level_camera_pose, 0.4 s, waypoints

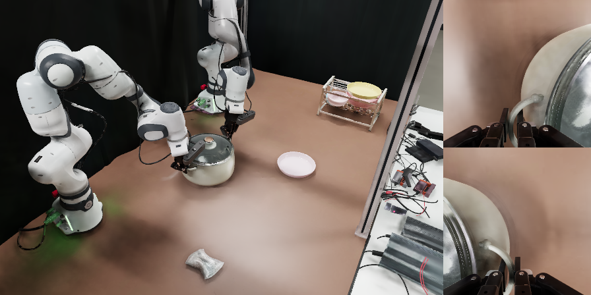R -155 1006 1177, 10 98 16, -59 18 -79, 12. L 33 1010 1410, -13 98 -12, -63 -17 -76, 14. Camera 1122, 0 60 80, 100 0 0
R461751544510598516441518421012 L508752603487598488437483424014

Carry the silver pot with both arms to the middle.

R462752543511598513438517423000 L510752602488598487438482424000
